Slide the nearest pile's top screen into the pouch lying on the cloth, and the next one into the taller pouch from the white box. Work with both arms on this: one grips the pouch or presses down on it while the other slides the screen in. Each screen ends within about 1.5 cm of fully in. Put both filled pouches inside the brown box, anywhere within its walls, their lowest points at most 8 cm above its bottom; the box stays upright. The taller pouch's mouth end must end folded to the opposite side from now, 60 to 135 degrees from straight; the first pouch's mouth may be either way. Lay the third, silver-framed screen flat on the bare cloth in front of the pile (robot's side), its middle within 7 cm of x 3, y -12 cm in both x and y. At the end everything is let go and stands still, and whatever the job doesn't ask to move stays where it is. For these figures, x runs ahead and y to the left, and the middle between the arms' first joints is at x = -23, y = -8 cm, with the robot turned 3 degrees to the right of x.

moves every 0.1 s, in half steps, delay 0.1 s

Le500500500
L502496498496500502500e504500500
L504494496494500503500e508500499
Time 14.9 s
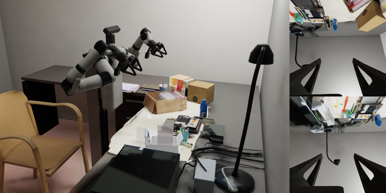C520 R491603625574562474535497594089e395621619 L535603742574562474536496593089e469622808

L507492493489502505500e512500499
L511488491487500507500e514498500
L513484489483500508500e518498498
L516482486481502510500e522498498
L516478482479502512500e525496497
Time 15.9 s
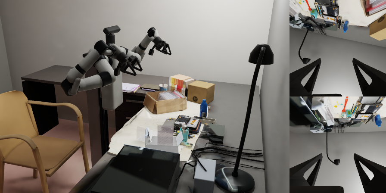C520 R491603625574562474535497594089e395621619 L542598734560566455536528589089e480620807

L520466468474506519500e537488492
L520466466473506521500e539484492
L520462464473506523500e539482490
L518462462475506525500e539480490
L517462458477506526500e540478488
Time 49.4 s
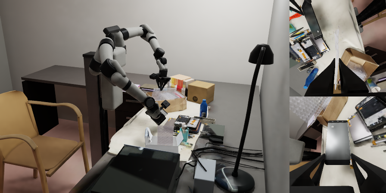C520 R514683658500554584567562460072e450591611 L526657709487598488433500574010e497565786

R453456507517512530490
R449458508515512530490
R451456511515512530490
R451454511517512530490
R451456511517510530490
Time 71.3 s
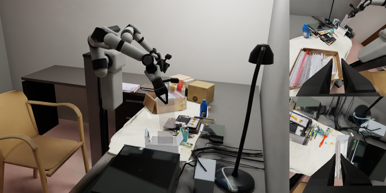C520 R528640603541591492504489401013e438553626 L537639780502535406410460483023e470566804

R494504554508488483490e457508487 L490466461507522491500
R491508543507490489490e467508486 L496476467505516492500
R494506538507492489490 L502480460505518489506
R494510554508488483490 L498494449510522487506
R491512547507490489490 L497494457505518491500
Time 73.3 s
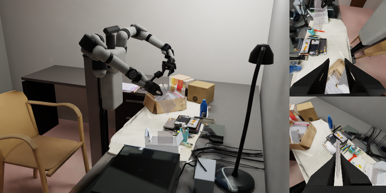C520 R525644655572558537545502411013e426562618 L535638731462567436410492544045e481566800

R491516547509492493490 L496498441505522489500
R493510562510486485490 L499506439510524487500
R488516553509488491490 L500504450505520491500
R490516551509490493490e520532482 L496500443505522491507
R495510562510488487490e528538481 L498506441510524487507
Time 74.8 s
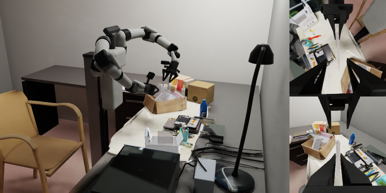C520 R521650690569530566569500427013e444581612 L535639702458582461433501574055e500569787

L481536488
L478540481500500500492
L476536479500500502495
L482526480
L489516489
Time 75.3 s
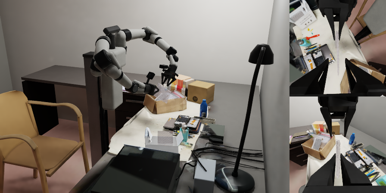C520 R521650690569530566569500427013e444581612 L532646700459582461432500573045e502570787

L487516489500502500494
Re492510495 L489516489500502500494
Re491512493 L485516488
L489514491
R496502504 L489512491
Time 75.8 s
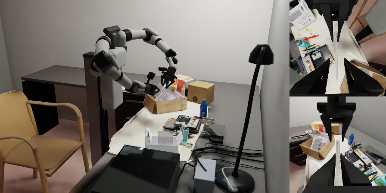C520 R522650689570530565568500427013e443582611 L531649699458582462432500574039e503572786

L489514491
L489514489
L491510491
L493506493498500500461
L494502495498500500461
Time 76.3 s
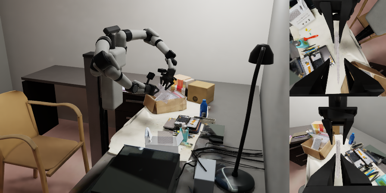C520 R521650689570530565568500427013e443582611 L530651697459582461432501574024e504572785

L494502497500500500476
L496502498500500500491
R500498504 L496502498498500500491e502508504
L496500498498500500491
L494502497
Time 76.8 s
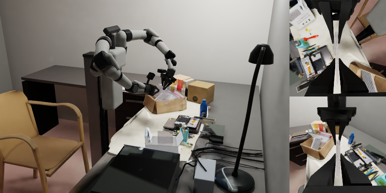C520 R521650689570530565568500427013e443582611 L529652697459582461432501573009e504573785

L496500498
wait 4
R500498500500500500538
R500498500500500500538
R502502498500502500530
R502504496500502500510 L506498503
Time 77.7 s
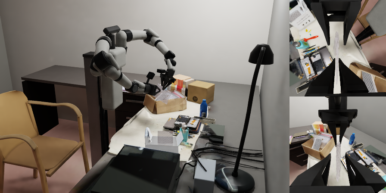C520 R521650690569530566569500427048e443582611 L528652697458582461432501574009e504573786

R503504494 L506498503
R500504496 L504500502
R500504496
R482486480
R464468464
R469470468
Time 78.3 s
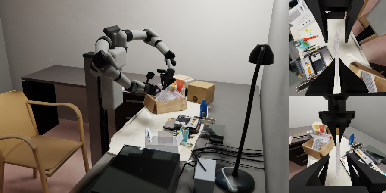C520 R518647687570530565568501427049e440581611 L529652697459582461432501573009e504573786

R476486481504494498500
R464500496510484501500
R460520500516478504500 L496502502502516496491
R464536502519476506500 L494504503503530490491
R462542512521474506500 L488504503503538488491
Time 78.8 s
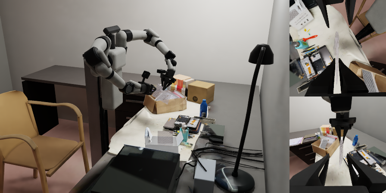C520 R510648685560523577578508437049e433579611 L528653698458584466439502580009e505574785

R464536518524472505500 L488502503503538488491
R468536519524472505500 L490502503503538488491
R468538517521472506500 L490502503501536488491
R472534519522472504500 L490504503501536488491
R479528522522472504500 L489504505503538488491
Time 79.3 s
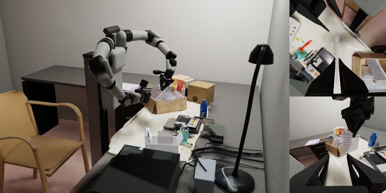C520 R503656688538508592590521461049e439590609 L526654699459590481468505595009e508575782

R491524525518470504500 L492502503503538488491
R499520528516468502500 L489504505503536488491
R513514530514468500500e540554506 L491504505503536488491
R517512532510470499500e537548510 L492504503503532490491
R513508526506478501500 L494502501503522494491
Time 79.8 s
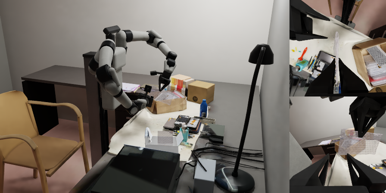C520 R505661694513496599596524489049e447601610 L524656701465594496499504600009e510575779

R510506521506482501500 L494500503503518494491
R510506515504484500500 L496500504503518494491
R510504515504486500500 L496500502500516496491
R507502513504488500500 L496498500500512496491
R507504511504490500500 L498500500500512496491
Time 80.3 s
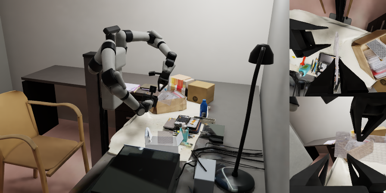C520 R508661697500493600597524501049e453607612 L524656701469595501511503599009e511576777

R507504511502490500500 L496500502502512496492
R503504508502492500500 L496498500502508498491
R499500506 L496500504503520494491
R498502502 L494502503503534488492
L494500501501522492491
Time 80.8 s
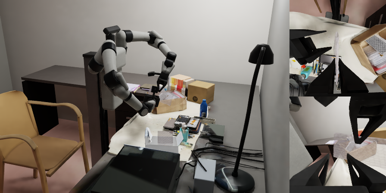C520 R509662698496492600597523506049e455609613 L523657702474596507526500597009e512576776

R498502502 L494496497500508498491
L498496498
L500496500
L498496500
L498496500
hold
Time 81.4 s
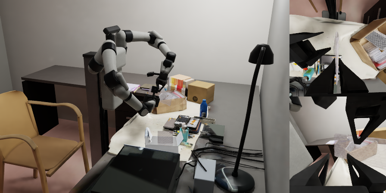C520 R509662698495492600597524506049e456609613 L523657702475597508529500596009e512576775

hold
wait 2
R503500508
R508500517
R510500521
R512502521
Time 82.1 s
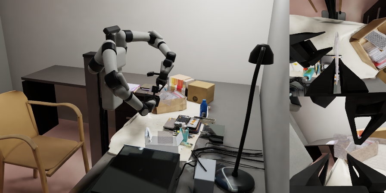C520 R509662701495491599597524507049e456609614 L523657702476597508529500596009e512576775

R500500514
R487494511
R477492508
R469490511
R471490505
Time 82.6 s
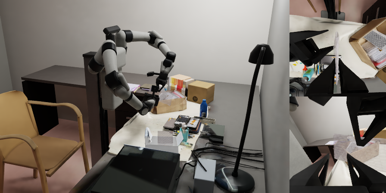C520 R507662703497491600597525505050e456609614 L523657703476597509530499595009e512576775

R472488501
R466488500
R466488496 L504500500
R462488496 L506500501
R462488496 L506500501
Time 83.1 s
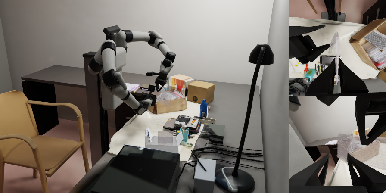C520 R503661701499492600597525503051e453606612 L521657702475596509531500595009e512576776

R468490496496504500500 L508502503498482498491
R478492498488512501500 L509502505498468496491
R487492494486518498500 L507500507498462496491
R499494490484520496500 L505500511500462498491
R497496490484520496500 L503502510498462498491
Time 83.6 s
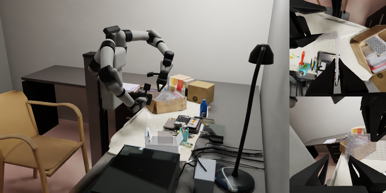C520 R499660700509501600596525491050e448600610 L524657703477597502508499600009e509574779

R497496490487520494500 L501502510498462498491
R499496488487520494500 L501500508500462498491
R501496488487520494500 L503500508500462500491
R503496490487520492500 L503500510500464498491
R505498491489520493500 L503502510500462498491
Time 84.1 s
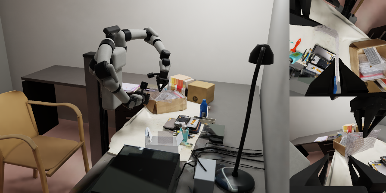C520 R500661697528512595594519470050e443595609 L525657705480598495475500597009e504570784

R505498491491522493500 L501502510500462498491
R507498491489522493500 L503502510500462500491
R507500493491520491500 L503502512502464500491
R511500493491520491500e488504497 L503502512502464498491
R511502495493522491500 L502502514502462498491
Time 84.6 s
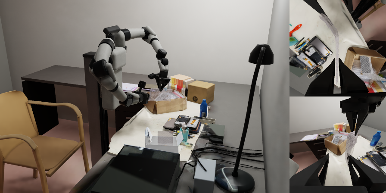C520 R502662695546518587587509452050e441594609 L525657706484598489445500584009e500569786

R512502497493522491500 L502504514502462498491
R516504500495522491500 L504504515502462498492
R518504500495522491500 L504504517504462498492
R499500490497512494500 L502502514502478500491
R482494478 L503500508500492500491
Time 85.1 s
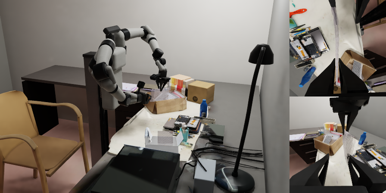C520 R506663694562518577578500437050e440596609 L526658708489598486424501565009e499567787

R477490471e456486493 L499502506
R477490469e455484493 L498504504e499490494
R488492481 L498504504e497490494
R504496484
R513494489 L494500497
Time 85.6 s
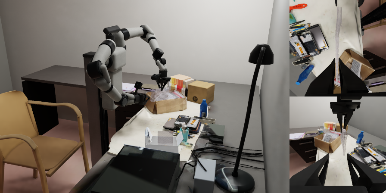C520 R502662688561519577578500438050e435594608 L527658709490599486422501563009e498566787

R517492488 L496502500
R511496487 L496502500
R511496491
R515498494
R515500496
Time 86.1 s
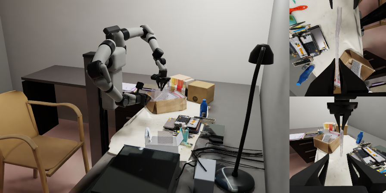C520 R505662686562518576578500437050e435594608 L526658709489598486423500563009e498566787

R514500500
R510500499
R506498499e492508497
Re490506497
hold
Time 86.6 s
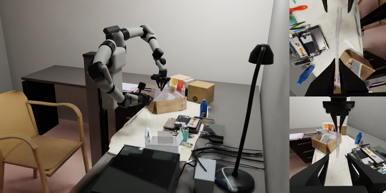C520 R508662686562518576578499437050e436595608 L526658709489598486423500563009e498566787

R494500501
R496498502
hold
hold
hold
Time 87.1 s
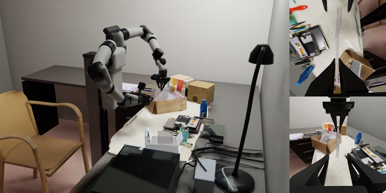C520 R508662686562518576578499437050e436596608 L526658709489598486423500563009e498566787

hold
R509502513500500500488
R519504524500500500488
R523506531502500500480
R525502529502500498487
R516504516500500500469
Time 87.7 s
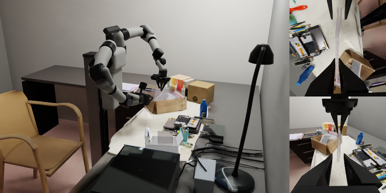C520 R510663691561517577578500438024e438598608 L526658709489598486423500563009e498566787

R510502503500502500476
R504502500500500500488
R502500502500500500490
R502500502500500500490
R502500502500500500490
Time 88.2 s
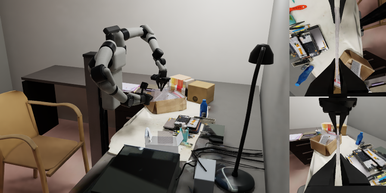C520 R511663691562518576577500437010e439599608 L526659709489598486422500563009e498566787

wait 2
L500498500500500500514
L500498500500502500511
L500498500500500500509
L496502504
L498504504
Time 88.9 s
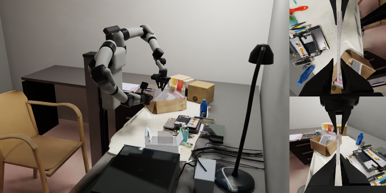C520 R511663691562518576578500437010e440600608 L527658709489598486423501563019e498566786

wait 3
L486498484
L471494469
L463490454
L469488452
L471486453
Re490508497 L467488454e520488462
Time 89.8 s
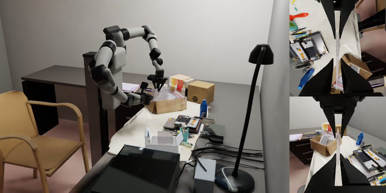C520 R511663691562518576578500437010e439600608 L519656700488598487422499563019e502566782

Re490508497 L481492472500502498481e511488473
L497496490500502498481
L504498498500500498491
L504500500500500498491
L504500500500498498491
L504500500
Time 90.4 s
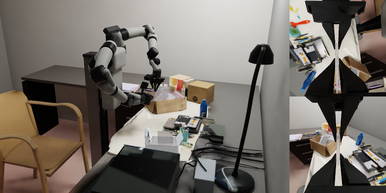C520 R512663691562517576578500437010e439600608 L515655696488598486423500564010e504565778

L504500500
R500502498500500500515 L504500500
R500502498500500500515 L504500500
R500502500500500500513
hold
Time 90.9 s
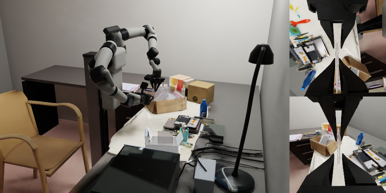C520 R511663691562518576578500437023e438601608 L516655696489598486423500564010e504565778

hold
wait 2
R496498496500500500506
R493496491500500500506
R483494476
R472492465
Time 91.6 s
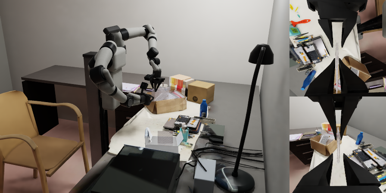C520 R510663689562518576578501437029e437599608 L516655696489598486423500564010e503565778

R479500451494496501500
R494508445489494505500 Le495488493
R522526448483492508509 L501500506500508500491e490484497
R544540453477490509509 L499500510500514500491
R546530469481492506506 L499500510502514500491
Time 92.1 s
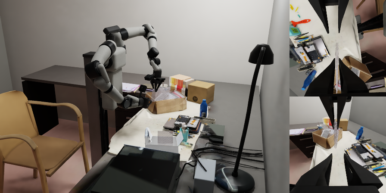C520 R510669677555531577581499442036e434594607 L516655696489598486426502567010e502564778

R544528481483490508507 L500504516502512502491
R549540479481486512506 L500502516502514502491
R551530477483490506500 L500502518502512502491
R550528487483490506515 L499500512502506500491
R549538491481488512515 L499500508e492488495
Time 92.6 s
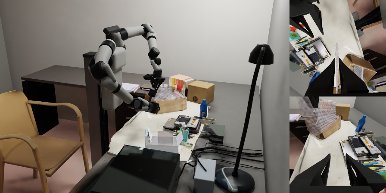C520 R519679672545547576587499450048e442596608 L516656699488598487432502574010e501563780

R551528492483490508508 L497500506e495488493
R554524500483488506518
R550534502483488510517 L496500498
R552528504485490508510 L496500498
R533510508492492503500 L496500498
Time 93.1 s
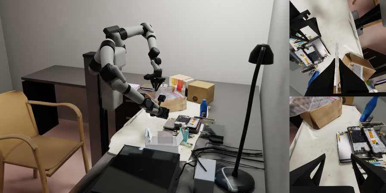C520 R531689670533562571591500457072e452600611 L516656700488599488432500574010e500561780

R526508505492494501517e519514506
R526514499490494503517e519514508
R528514501492496503510
R517516508495496506500
R513512506496496504500
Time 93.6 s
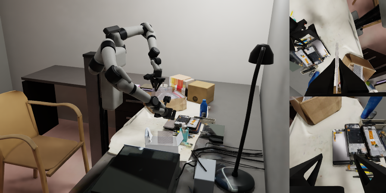C520 R537692671528568568592500462088e458602613 L516655700488599488432500574010e500561779

R516508502496496502500
R514506502
R514506502496498502500 Le497490494
R512508503 Le495490493
R512506503496496502500
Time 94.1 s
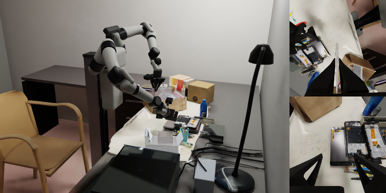C520 R539694671525571566593501463088e461604615 L516656700487599489432500574010e499561779

R510502501
R506498501
R506496501
R504496500
R504496500
R504496500
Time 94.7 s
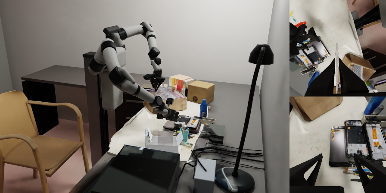C520 R540695671524572565593501464088e462604615 L516655700488599488432500574010e499560779

R504498500
hold
hold
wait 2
R505512511500500500476
R510524519500500500476
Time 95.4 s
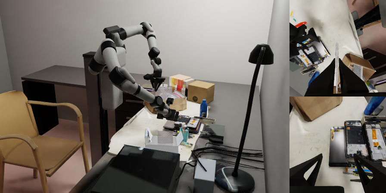C520 R541695671524572565594500465078e463605616 L516656700488599488432500574010e499560778

R511530529502500498463
R506534533502500500478
R505532527500500500472
R508526523500500498485
R505522513502502498492
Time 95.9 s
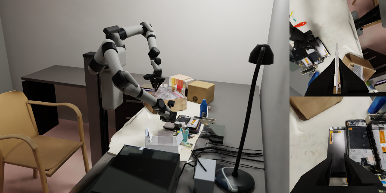C520 R543702677524572565594500466023e467611619 L516656700488599488432500574010e499560778

R501520506
R500518502
R502516502
R493512489
R481512476
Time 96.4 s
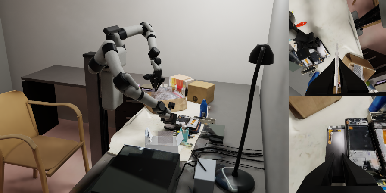C520 R544705677525571566594499465023e467613620 L516656700488599488432500574010e499560778

R476510465
R472510459
R477494473
R483480488
R485480486498498502532
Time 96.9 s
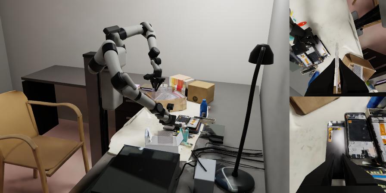C520 R540704671525571565594500465023e464611618 L516656700488599488432500574010e499560778

R494480481500500500532
R491488477500500500519
R490492483500500500538
R491492489500500500535
R491494489502500500522
